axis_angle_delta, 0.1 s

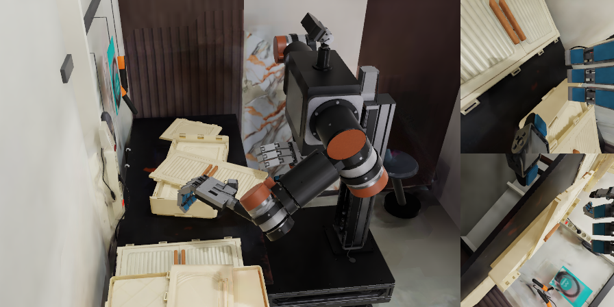R 144 -84 83, 83 -16 -53, -55 -7 -84, 118, tips -100 -41 148, -149 -182 138, -121 -199 136, -91 -215 134. L 445 166 139, 25 -13 -96, 96 -9 27, 56, tips -101 60 139, -109 131 141, -81 146 139, -50 154 133. Camera 501 1559 1322, -9 -82 -56, -99 11 0

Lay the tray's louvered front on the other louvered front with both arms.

right position: 0.0 0.0 0.0; gripper: 11.9; thumb: 0.0 0.0 0.0; index: 0.0 0.0 0.0; middle: 0.0 0.0 0.0; ring: 0.0 0.1 0.0
left position: -2.4 -8.8 2.7; rotation: 0.41 -0.10 -0.91 9.8; gripper: 5.6; thumb: 0.0 0.0 0.0; index: 0.0 0.0 0.0; middle: 0.0 0.0 0.0
